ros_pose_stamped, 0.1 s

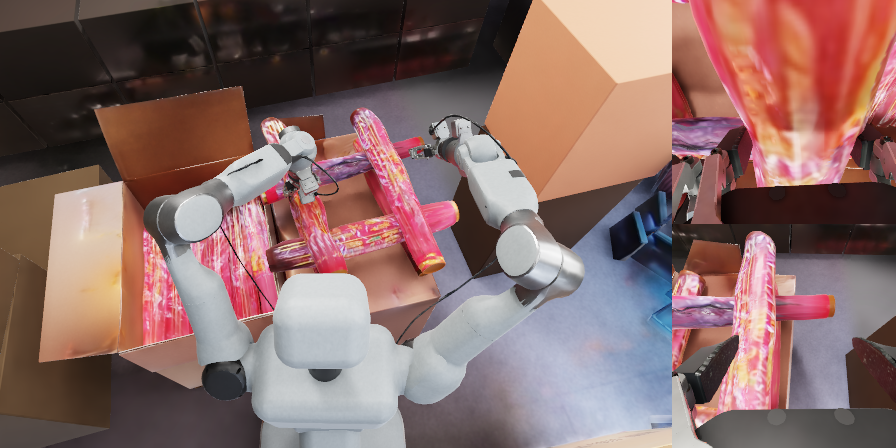R 659 -282 1083, 67 23 -71, 32 -95 0, 99. L 559 94 975, 27 5 -96, -39 92 -6, 68. Camera -170 -32 2023, 51 1 -86, 1 -100 -1
right_pose: {position: {x: 0.6589, y: -0.2818, z: 1.0834}, orientation: {x: -0.912, y: -0.149, z: -0.378, w: 0.063}}
right_gripper: {position: 0.0993}
left_pose: {position: {x: 0.5592, y: 0.0937, z: 0.9754}, orientation: {x: -0.202, y: 0.970, z: -0.003, w: 0.138}}
left_gripper: {position: 0.0677}

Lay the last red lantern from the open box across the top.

right_pose: {position: {x: 0.6589, y: -0.2818, z: 1.0833}, orientation: {x: -0.912, y: -0.149, z: -0.377, w: 0.064}}
right_gripper: {position: 0.1004}
left_pose: {position: {x: 0.5626, y: 0.0812, z: 0.9679}, orientation: {x: -0.186, y: 0.973, z: -0.010, w: 0.137}}
left_gripper: {position: 0.0280}
